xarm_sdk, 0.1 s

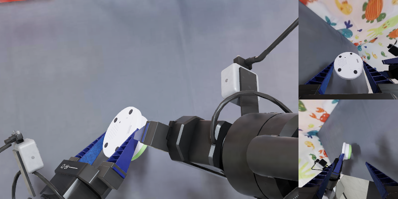R 337 -73 186, 32 44 -84, -46 -70 -54, 103. L 380 -9 123, 62 -74 -27, -23 -50 83, 88. Camera 309 -40 754, 17 -4 -98, -28 -96 -1
right.set_servo_cartesian([336.9, -73.1, 186.3, -147.0, -1.2, -34.1])
right.set_gripper_position(843)
left.set_servo_cartesian([379.9, -9.0, 122.9, 108.0, -28.9, 31.1])
left.set_gripper_position(723)

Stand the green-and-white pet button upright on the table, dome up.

right.set_servo_cartesian([335.9, -78.4, 196.9, -141.6, -1.3, -35.2])
right.set_gripper_position(850)
left.set_servo_cartesian([384.4, -7.9, 130.6, 103.7, -21.4, 33.3])
left.set_gripper_position(616)
